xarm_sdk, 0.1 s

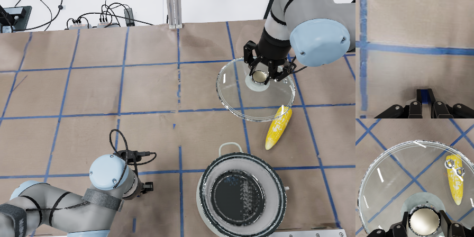R 527 -251 246, 0 0 -100, -67 -75 0, 47. L 247 144 15, 0 0 -100, 8 -100 0, 13. Camera 133 -25 808, 43 3 -90, -3 -100 -5
right.set_servo_cartesian([527.3, -250.5, 246.0, -179.9, 0.2, -41.8])
right.set_gripper_position(458)
left.set_servo_cartesian([246.7, 143.5, 14.9, -180.0, 0.2, 4.5])
left.set_gripper_position(126)

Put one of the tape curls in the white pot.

right.set_servo_cartesian([527.0, -250.7, 246.0, -179.9, 0.2, -41.8])
right.set_gripper_position(71)
left.set_servo_cartesian([246.8, 143.7, 16.8, -180.0, 0.2, 4.5])
left.set_gripper_position(1)
